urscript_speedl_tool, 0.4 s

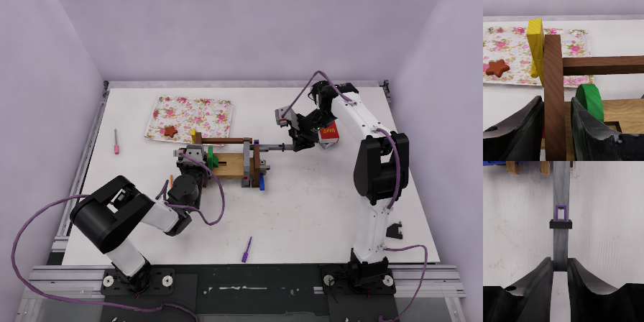R 175 844 583, -59 81 -3, -2 2 100, 13. L -125 824 539, 5 -2 100, 100 -3 -5, 28. Camera 952, 0 85 53, 100 0 0

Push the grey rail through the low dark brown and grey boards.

speedl(in_tool([0.001, 0.000, 0.000, 0.00, 0.00, 0.00]), a=5) # right
rq_move(255) # right
speedl(in_tool([0.000, 0.001, 0.000, 0.01, 0.00, 0.00]), a=5) # left
rq_move(168) # left
